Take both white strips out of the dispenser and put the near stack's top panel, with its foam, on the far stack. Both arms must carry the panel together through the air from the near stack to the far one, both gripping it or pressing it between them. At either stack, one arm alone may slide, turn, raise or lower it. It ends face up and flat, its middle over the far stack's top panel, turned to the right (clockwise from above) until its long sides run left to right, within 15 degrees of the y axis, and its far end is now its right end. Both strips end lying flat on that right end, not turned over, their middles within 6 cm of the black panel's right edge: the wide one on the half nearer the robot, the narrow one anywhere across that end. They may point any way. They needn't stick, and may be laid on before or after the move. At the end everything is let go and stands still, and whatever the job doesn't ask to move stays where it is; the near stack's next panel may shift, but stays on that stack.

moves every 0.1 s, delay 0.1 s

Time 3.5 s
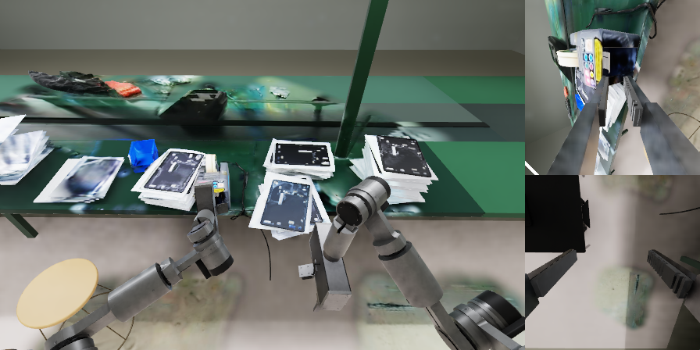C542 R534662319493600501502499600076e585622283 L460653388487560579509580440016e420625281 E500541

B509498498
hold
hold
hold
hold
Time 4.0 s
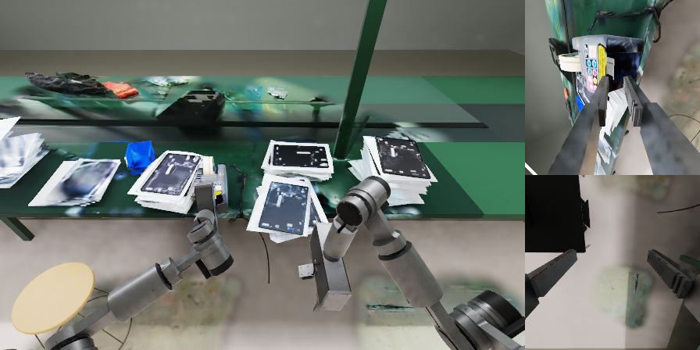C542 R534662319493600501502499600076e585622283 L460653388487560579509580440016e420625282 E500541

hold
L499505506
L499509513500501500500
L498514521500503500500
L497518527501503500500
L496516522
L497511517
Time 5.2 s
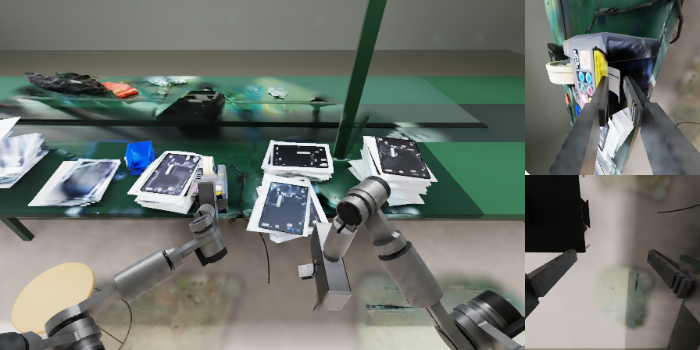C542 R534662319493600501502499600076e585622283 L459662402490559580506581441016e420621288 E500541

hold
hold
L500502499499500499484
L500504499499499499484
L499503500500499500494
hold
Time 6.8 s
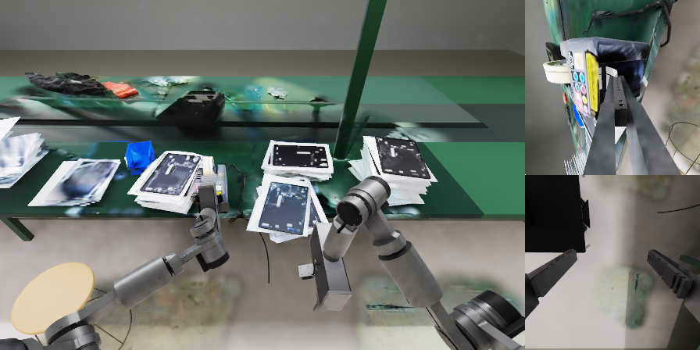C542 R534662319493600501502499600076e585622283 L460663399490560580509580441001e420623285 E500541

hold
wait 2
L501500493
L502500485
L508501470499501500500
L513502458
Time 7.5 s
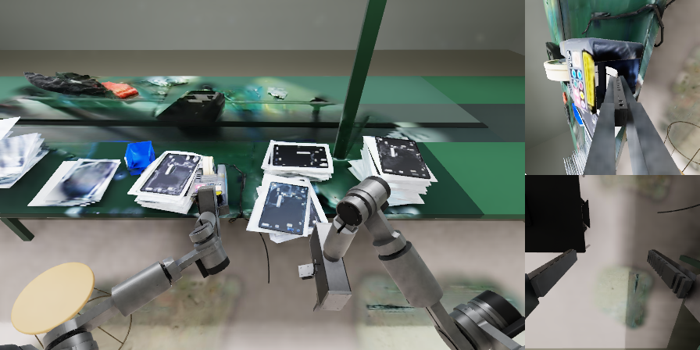C542 R534662319493600501502499600076e585622283 L461662391491560579509580441001e418626281 E500541

L524504452498508500500
L533504450496515500500
L535504450494520501500
L536504450494523501500e493513472
L536504451494522501500e499512471
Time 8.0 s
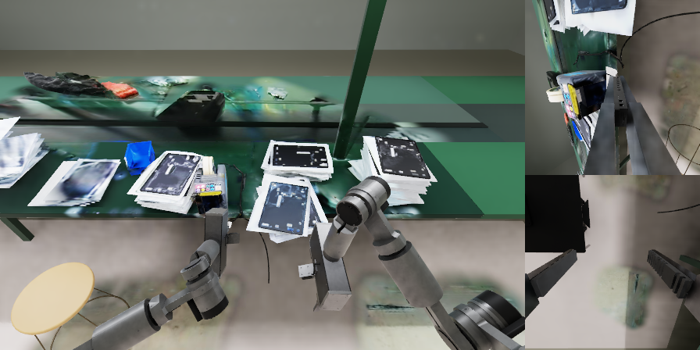C542 R534662319493600501502499600076e585622283 L475663368509565576491576436001e415632270 E500541

L537505449493522500500
L533503455495517500500
L530503458497512501500e514507474
L521501471498506500500e523507469
L514503481
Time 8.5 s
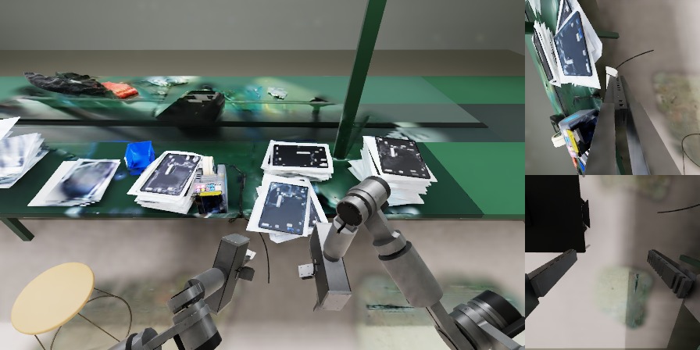C542 R534662319493600501502499600076e585622283 L493665342531572563469570436001e416637258 E500541

L506501491
L501500498e505501494
Le504501495
hold
hold
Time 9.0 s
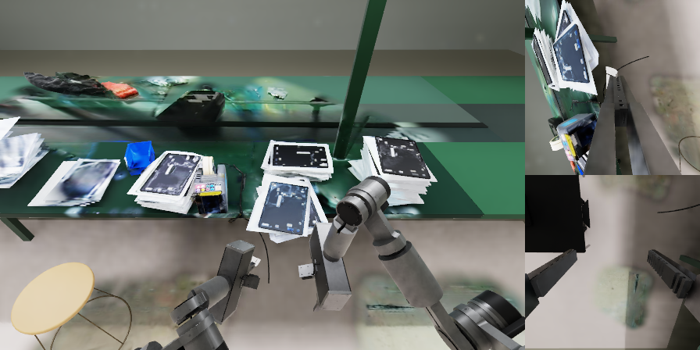C542 R534662319493600501502499600076e586622284 L495665340531571563470570435001e420637253 E500541

hold
B505499498
B510499496
B515499495
B518499494
B518499494
B518498494
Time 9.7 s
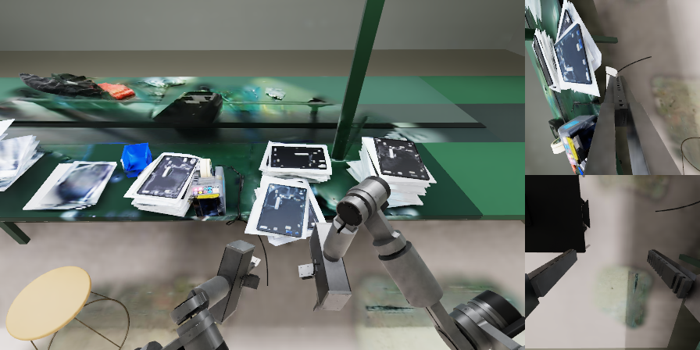C542 R534662319493600501502499600076e585622283 L495665340531571563470570435001e420637252 E500541

B518498494
B518498494
B518498494
B518499494
B518499494
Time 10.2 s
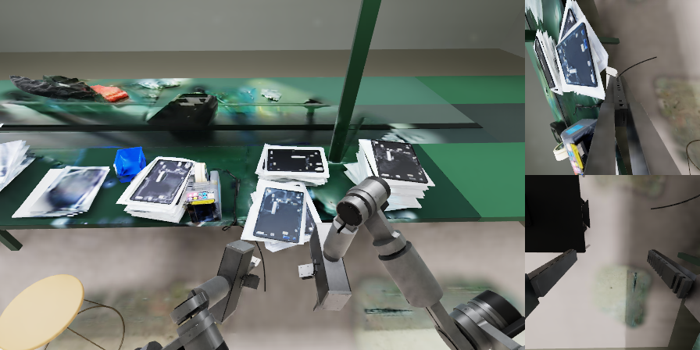C542 R534662319493600501502499600076e585622283 L495665340531571563470570435001e420637252 E500541

B519499494
B519498494
B519498494
B518498494
B518498494
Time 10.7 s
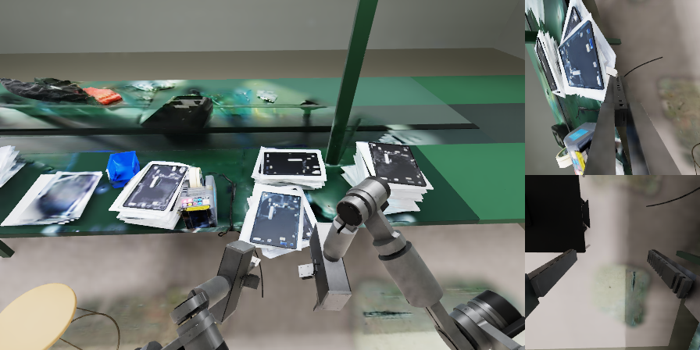C542 R534662319493600501502499600076e585622283 L495665340531571563470570435001e420637252 E500541

B518499494
B518499494
B518499494
B518498494
B518498494
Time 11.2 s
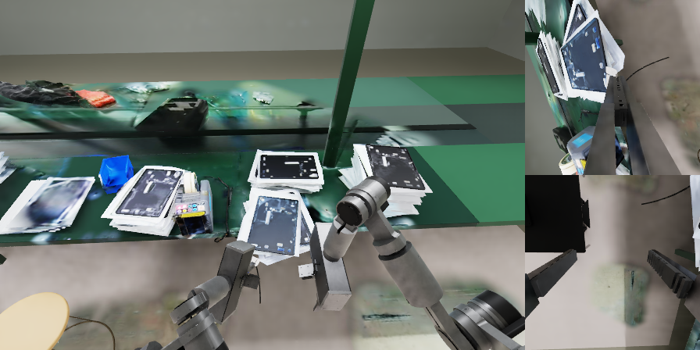C542 R534662319493600501502499600076e585622283 L495665340531571563470570435001e420637252 E500541

B519498494
B519498494
B519499493
B518499494
B518499494
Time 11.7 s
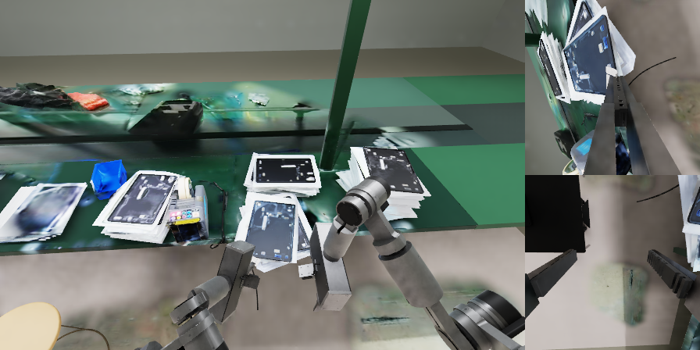C542 R534662319493600501502499600076e585622283 L495665340531571563470570435001e420637252 E500541

B518498494
B518498494
B518498494
B518498494
B518499494
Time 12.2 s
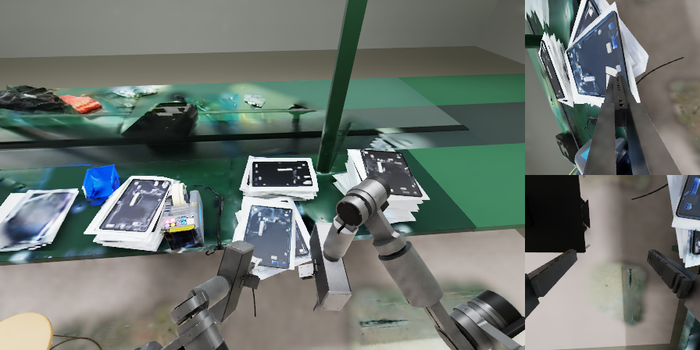C542 R534662319493600501502499600076e585622283 L495665340531571563470570435001e420637252 E500541

B519499494
B519499493
B519498494
B519498494
B518498494
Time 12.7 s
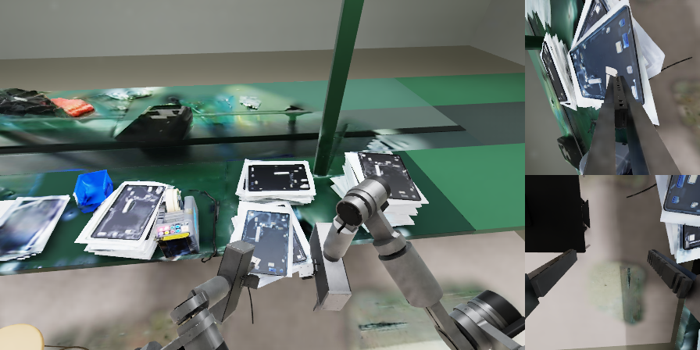C542 R534662319493600501502499600076e585622283 L495665340531571563470570435001e420637252 E500541

B518498494
B518499494
B518499494
B518499494
B518498494
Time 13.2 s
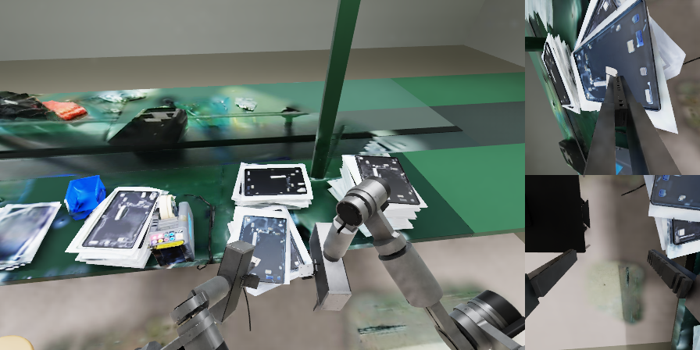C542 R534662319493600501502499600076e585622283 L495665340531571563470570435001e420637252 E500541

B518498493
B519498494
B519499494
B519499494
B519499494
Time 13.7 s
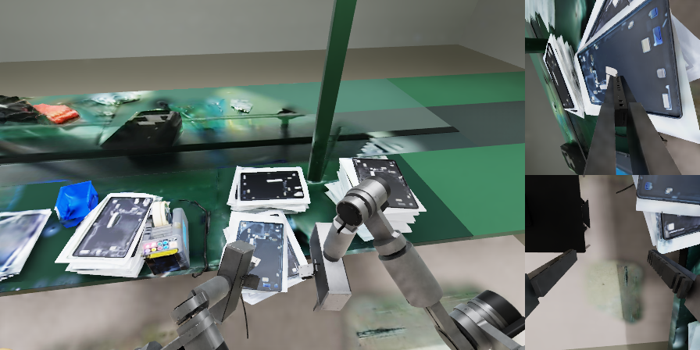C542 R534662319493600501502499600076e586622283 L495665340531571563470570435001e420637252 E500541

B518498494
B518498494
B518498493
B518498493
B519499494
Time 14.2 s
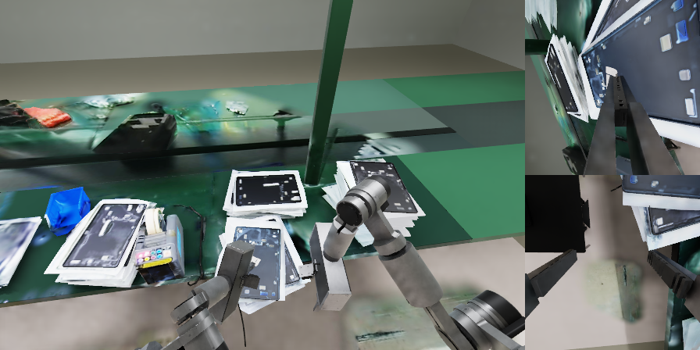C542 R534662319493600501502499600076e585622284 L495665340531571563470570435001e420637252 E500541

B519499494
B519499494
B518499494
B518498494
B518498494
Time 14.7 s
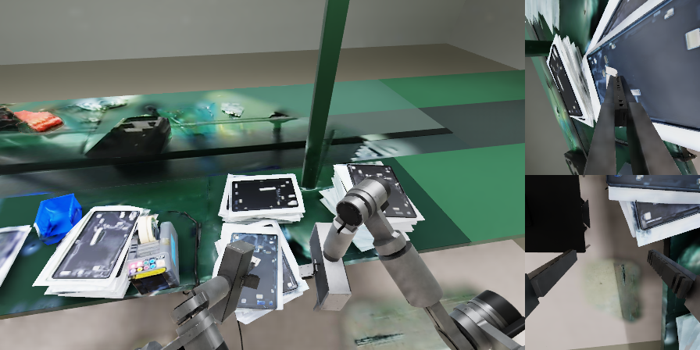C542 R534662319493600501502499600076e585622283 L495665340531571563470570435001e420637252 E500541

B518498494
B518498494
B518499494
B519499494
B519499494
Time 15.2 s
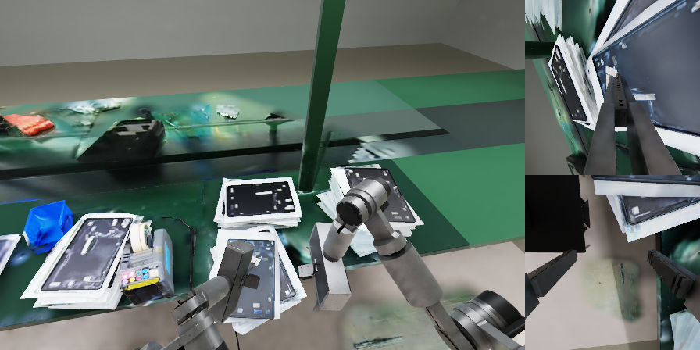C542 R534662319493600501502499600076e585622283 L495665340531571563470570435001e420637252 E500541

B519499494
B519498494
B518498494
B518498494
B518499494
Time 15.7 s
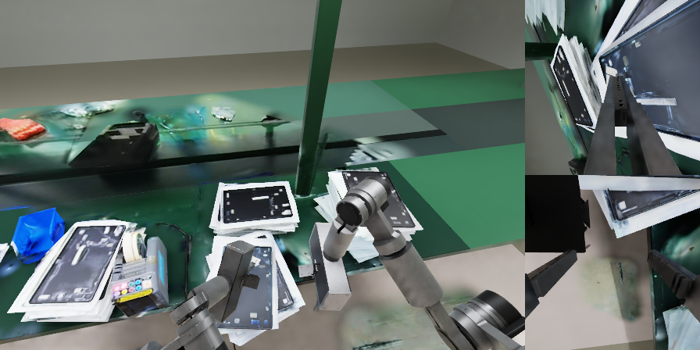C542 R534662319493600501502499600076e585622283 L495665340531571563470570435001e420637252 E500541

B518499493
B518499494
B519498494
B519498494
B519498494
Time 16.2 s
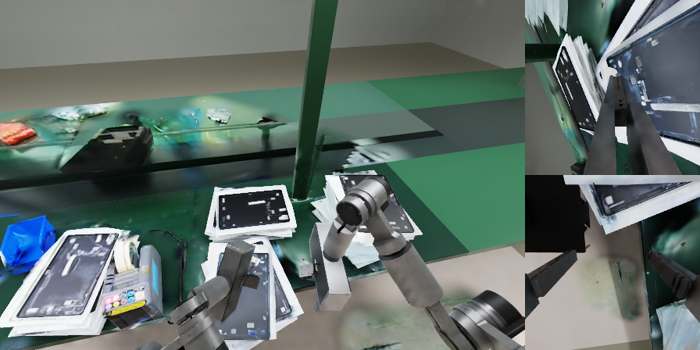C542 R534662319493600501502499600076e585622283 L495665340531571563470570435001e420637252 E500541

B518499494
B513499495
B508499497
hold
hold
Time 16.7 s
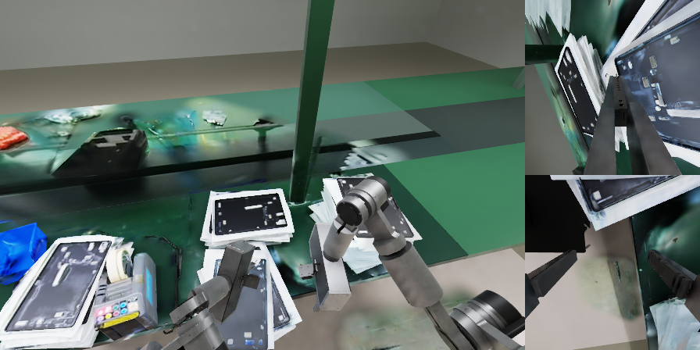C542 R534662319493600501502499600076e585622283 L495665340531571563470570435001e420637252 E500541

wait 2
L499506502
L498513503
L497521504500501501500e502502486
L496526505e504502482
L498521502
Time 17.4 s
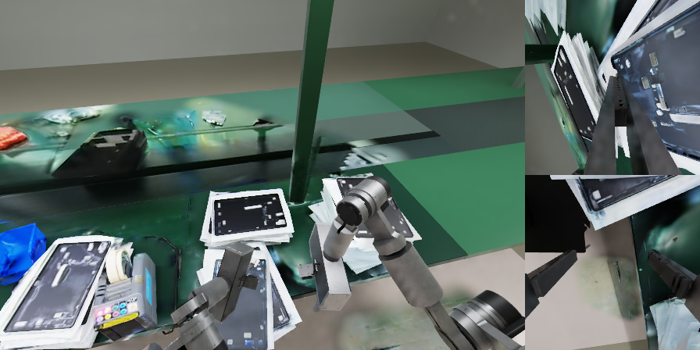C542 R534662319493600501502499600076e585622283 L494671342531571563469570436001e420638250 E500541

L499515500
L500510500
L500508500e506501489
L500504500e506500490
hold
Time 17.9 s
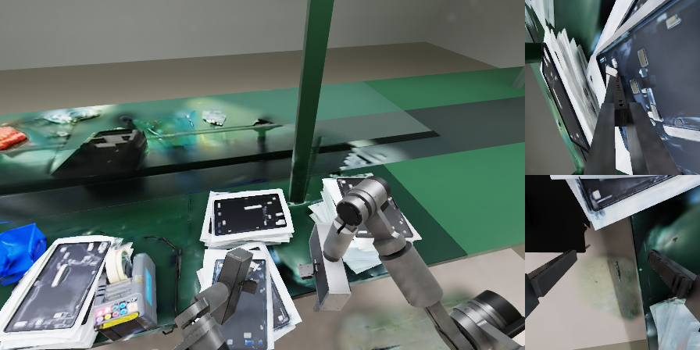C542 R534662319493600501502499600076e585622283 L493677343531571563469570436001e421638246 E500541

hold
hold
L500500500501500500514
L500501500501500500510
hold
hold
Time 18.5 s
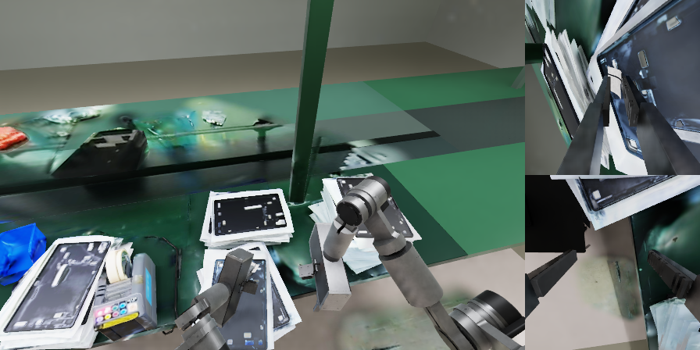C542 R534662319493600501502499600076e585622283 L493677343531571564469571437012e421638245 E500541

hold
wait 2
L499498499
L498496497
L497493494
L496491491e505500487
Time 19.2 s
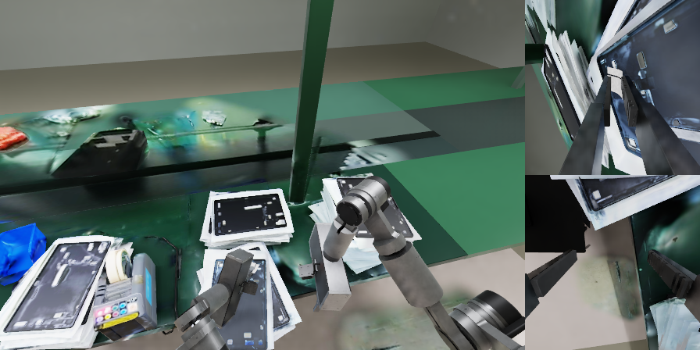C542 R534662319493600501502499600076e585622283 L493676342531571563469571436011e422638244 E500541

L489486484496498500500e511499484
L482482478492496501500
R487500503 L474487479481491502500
R474500506 L467493482472486503500
R467499508 L468494487471484503500
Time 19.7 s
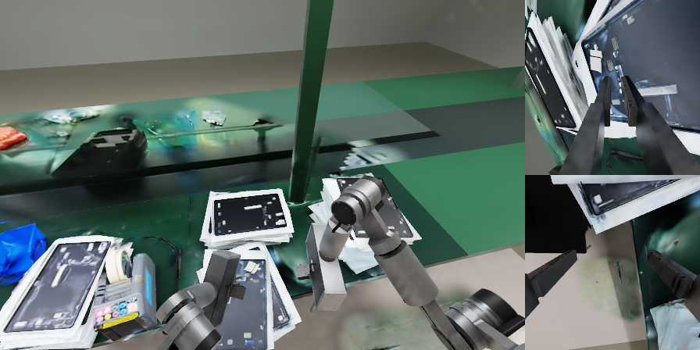C542 R529663320493600500501500600076e581620284 L480670331520587545476549416011e431635245 E500541

R466500508 L471497489471485503500
R463506508 L467498489471485503500
R460512509 L463498488472485504500
R473525506 L469509490482491502500e492493528
R488536503 L477520494492496500500e478507508
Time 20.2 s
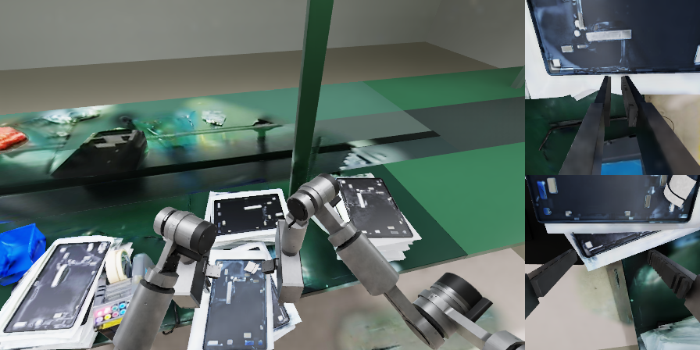C542 R512667325493600501501500600076e570615286 L464670326508600505497506400011e444626262 E500541

R497531501 L487522496497498501500
R499521499 L497518499
R500510499 L500510500
R500503500 L500503500
hold
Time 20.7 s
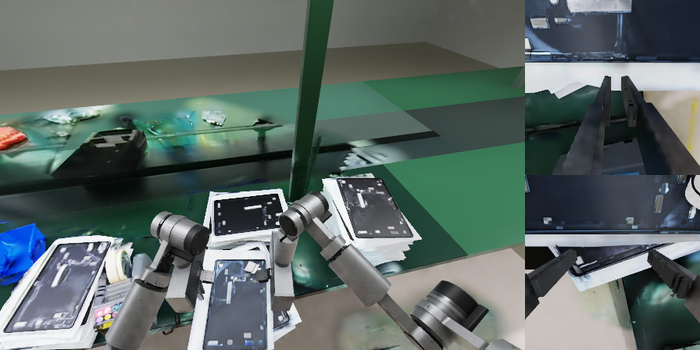C542 R510678325493600500502500600076e568617283 L460677325507600501500501400011e439628263 E500541

hold
hold
R500504498 L499504498500500500540
R499507496 L498508496499500499540
R498510497 L499511497499500499540
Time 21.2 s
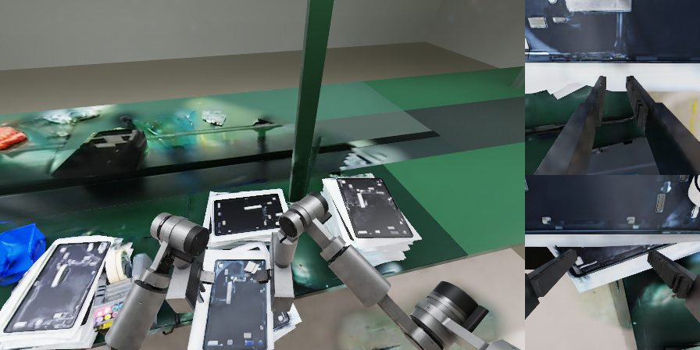C542 R510679324493600500501500600076e568618283 L460678324507600501500501400028e439629263 E500541

R498512500 L501512499500500500539
R498510500 L502511500500500500526
R497507500 L503509500500500500513
R495504500 L505504500
R494501500 L506501500e497501503
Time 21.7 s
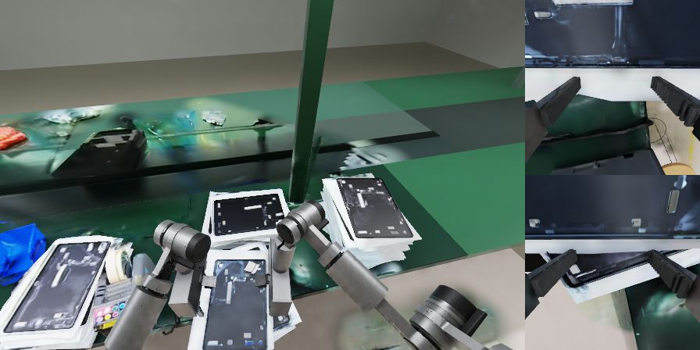C542 R508684324493600500502500600076e568618282 L460684324508600500500500400073e438630261 E500541

R493499500 L507499500e497501504
R493497500 L506498500
R492497500 L507498500
R492498500 L507498500
R494494500 L506495500
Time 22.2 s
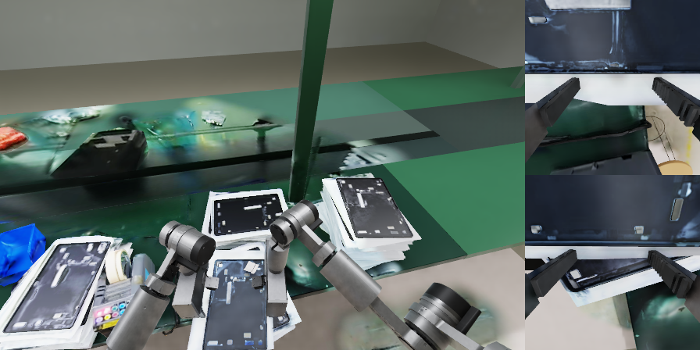C542 R507684324496600500500500600076e565617282 L461684324505600500500500400073e437630262 E500541

R496491500 L504492500
R496488500 L503489500
R496485500 L504486500e497499507
R496485500 L504485500e497499508
R496486500 L503486500
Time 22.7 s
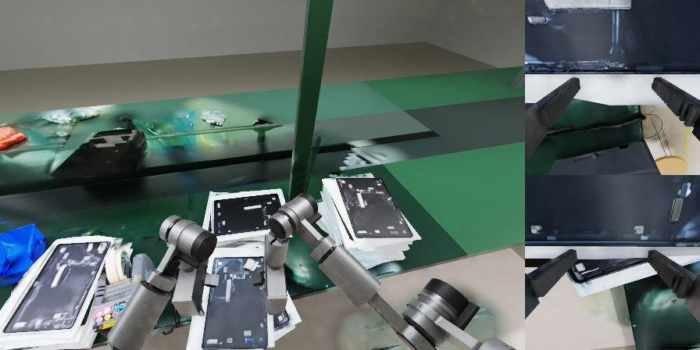C542 R507679324497600500500500600076e564616283 L461679323504600499501499400073e438629264 E500541

R496491499 L504492500
R496497499 L504498500
R496499500 L504500500
R496499500 L504499500
R496499500 L504499500
R496499500 L504500500
R496499500 L504500500
R497499500 L504499500
R496493500 L504493500
R495486500 L504487500
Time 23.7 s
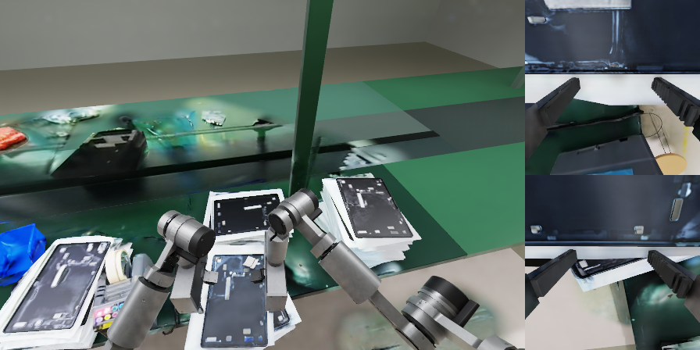C542 R507676324497600500500500600076e564615284 L461676323504600499501499400073e438628266 E500541

R496478498499508501500 L506479506500507499500
R498473495499514502500 L507474512500512499500
R498483492501524502500 L511484523500523499500
R498494489501533501500 L516495531500532499500e485482541
R495498490500536501500 L519498534500534498500e485478541
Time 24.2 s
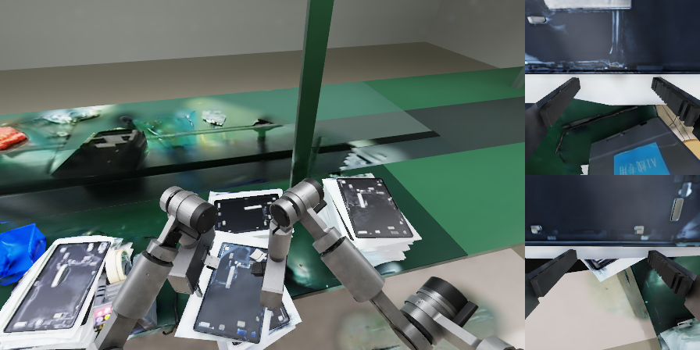C542 R508667320497600500532501595076e562615282 L464667334503600498469499405073e437620279 E500541

R492499491500535501500 L521500531500534499500
R489499493501536501500 L524500528500534499500
R487499495501536501500 L527498528500534498500
R487499498501532501500 L525498522499530499500
R487499501502528501500 L524498518499526499500
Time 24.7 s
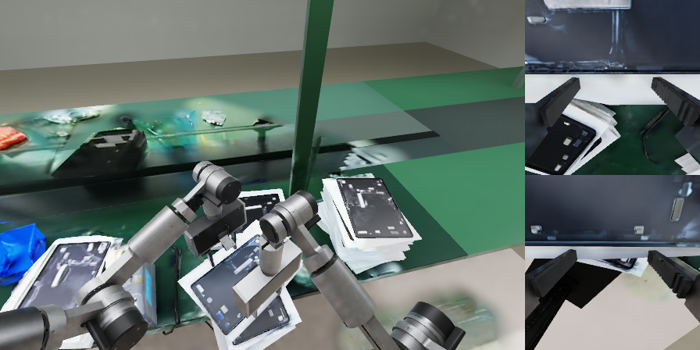C542 R504667315498600502578500562076e555617275 L474667350502600497422500437073e435607295 E500541

R490499502502519501500 L519498510499518499500
R493499503501512501500 L514498505499512499500
R496500504501506501500 L508500500499505499500
R498499504 L504500497
R499499504 L503501495
